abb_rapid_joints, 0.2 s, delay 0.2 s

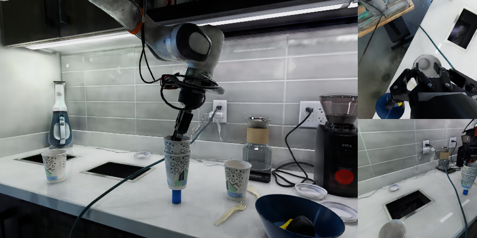R joints 4 18 3 -94 8 96 33, 566 116 200, -30 13 -95, 45 89 -2, 51. Camera 254 -402 327, 52 85 -10, 85 -53 0
MoveAbsJ [4.2,18.2,3.5,-93.8,8.2,96.1,33.5], vmax, fine, tool0;
g_MoveTo 50.7;

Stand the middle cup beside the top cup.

MoveAbsJ [4.4,17.6,3.5,-96.8,8.6,99.7,33.3], vmax, fine, tool0;
g_MoveTo 49.9;
